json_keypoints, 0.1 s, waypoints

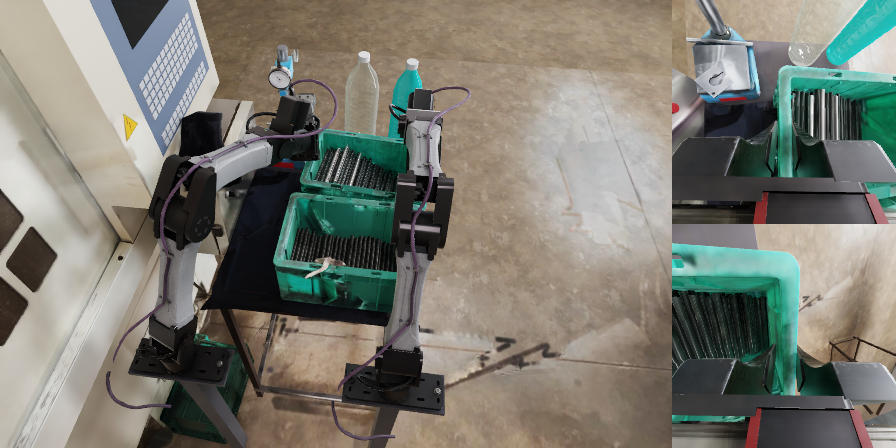R 491 -275 127, 43 -26 -86, -10 -97 24, 28. L 529 19 148, 79 -19 -58, -11 -98 18, 21. Camera -326 -149 956, 61 8 -79, 13 -99 0
{"right": {"points": [438.9, -244.2, 230.3, 493.3, -252.0, 121.0, 488.5, -298.5, 132.5]}, "left": {"points": [433.5, 42.4, 217.2, 526.6, -1.1, 151.7, 531.0, 39.4, 144.2]}}

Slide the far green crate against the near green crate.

{"right": {"points": [435.0, -215.3, 242.8, 493.7, -227.6, 138.4, 493.5, -247.2, 142.5]}, "left": {"points": [424.6, 68.6, 225.4, 520.1, 50.6, 154.3, 519.9, 70.5, 151.9]}}
